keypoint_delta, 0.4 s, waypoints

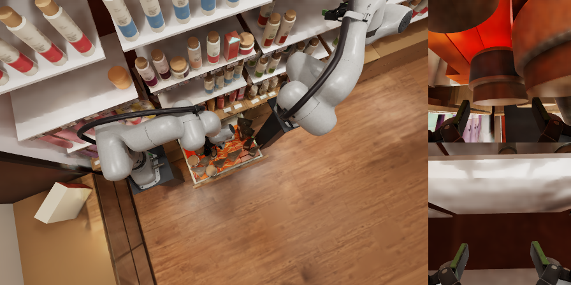R 549 727 838, -33 53 78, -92 1 -39, 91. L -117 1404 313, -66 72 -21, 30 0 -95, 90. Camera 1120, 0 97 25, 100 1 0

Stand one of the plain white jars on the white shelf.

R500500500 L501505500486501541512500462
